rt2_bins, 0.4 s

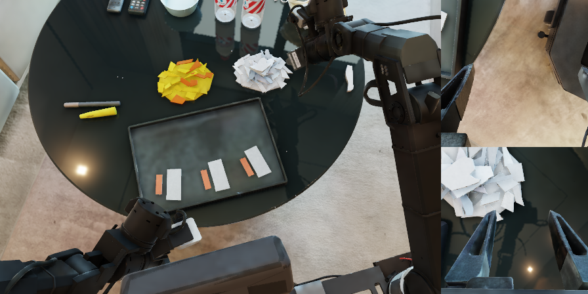R 547 -310 95, 47 10 -88, 22 -98 1, 49. L 174 91 102, 7 -34 -94, -98 -20 0, 99. Camera 103 6 819, 34 -9 -94, -25 -97 0

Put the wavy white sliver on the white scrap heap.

0 112 87 120 127 134 91 145 128 128 128 128 128 128 1
